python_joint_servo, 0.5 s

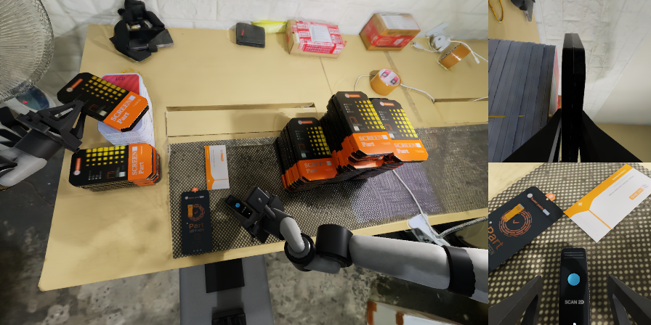R joints -37 53 -88 -109 45 2 17, 334 -41 54, 50 56 -66, 74 -68 -1, 55. L joints -15 34 2 -58 106 50 -28, 582 322 153, 85 -52 -2, 2 -1 100, 14. Camera 264 40 583, 34 -17 -93, -12 -98 14
right.servo_j([-0.641, 0.927, -1.530, -1.903, 0.788, 0.041, 0.298])
right.gripper.move(0.055)
left.servo_j([-0.269, 0.592, 0.040, -1.017, 1.841, 0.870, -0.492])
left.gripper.move(0.014)

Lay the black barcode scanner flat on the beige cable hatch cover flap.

right.servo_j([-0.613, 0.916, -1.504, -1.903, 0.765, 0.076, 0.311])
right.gripper.move(0.054)
left.servo_j([-0.308, 0.577, 0.033, -0.959, 1.808, 0.885, -0.540])
left.gripper.move(0.000)
